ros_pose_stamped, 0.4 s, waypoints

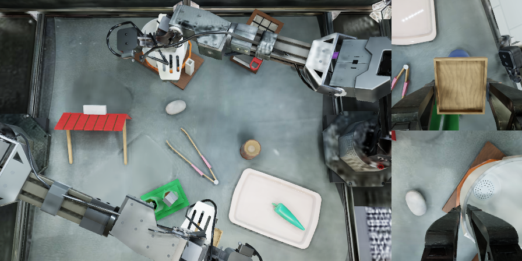R 212 52 113, 7 22 -97, 100 2 7, 3. L -208 -29 134, -8 -23 -97, -93 38 -2, 61. Camera -122 -7 845, 21 -2 -98, -1 -100 2
right_pose: {position: {x: 0.2120, y: 0.0518, z: 0.1135}, orientation: {x: -0.692, y: -0.713, z: -0.103, w: 0.054}}
right_gripper: {position: 0.0035}
left_pose: {position: {x: -0.2078, y: -0.0286, z: 0.1341}, orientation: {x: 0.552, y: -0.825, z: 0.076, w: 0.097}}
left_gripper: {position: 0.0605}

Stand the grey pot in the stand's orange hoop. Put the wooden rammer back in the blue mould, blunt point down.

right_pose: {position: {x: 0.2131, y: 0.0490, z: 0.1065}, orientation: {x: -0.695, y: -0.711, z: -0.095, w: 0.052}}
right_gripper: {position: 0.0000}
left_pose: {position: {x: -0.2083, y: -0.0348, z: 0.1210}, orientation: {x: 0.556, y: -0.823, z: 0.074, w: 0.094}}
left_gripper: {position: 0.0502}
